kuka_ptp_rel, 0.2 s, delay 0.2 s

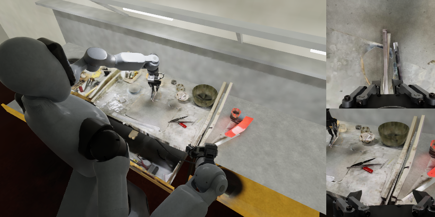R joints -132 49 109 123 51 -36 -55, 298 -437 242, 73 33 -60, 41 -91 -1, 90. L joints 152 85 -90 -38 3 -31 58, 690 74 32, 16 6 -99, -36 93 0, 21. Camera -191 -534 1009, 57 35 -74, 52 -85 0

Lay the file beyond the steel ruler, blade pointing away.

L: PTP_REL {A1 0.05, A2 0.08, A3 -0.02, A4 0.30, A5 -0.05, A6 -0.22, A7 0.04}
L: GRIP(0.0)
